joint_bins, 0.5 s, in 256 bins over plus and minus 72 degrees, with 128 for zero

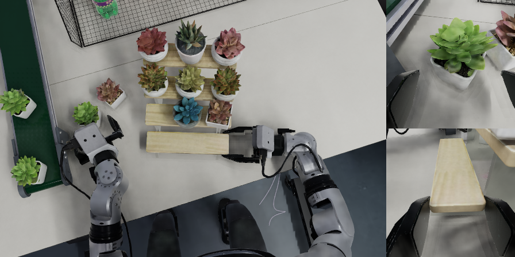R joints -28 -35 21 28 32 -15 71, 279 -71 39, 19 96 -19, 98 -19 -1, 51. L joints -18 25 3 -12 -40 42 37, 366 241 42, 84 31 -44, 34 -94 -1, 81. Camera 144 29 825, 23 -3 -97, -14 -99 0

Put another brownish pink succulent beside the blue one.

128 128 128 128 128 128 128 27 118 128 126 158 135 112 114 124
